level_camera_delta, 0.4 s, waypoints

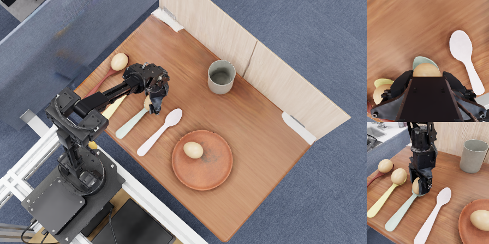R -100 1179 357, -12 99 -12, 28 -8 -96, 43. Camera 1210, -1 97 25, 100 2 0

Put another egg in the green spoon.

R500500500500500500508
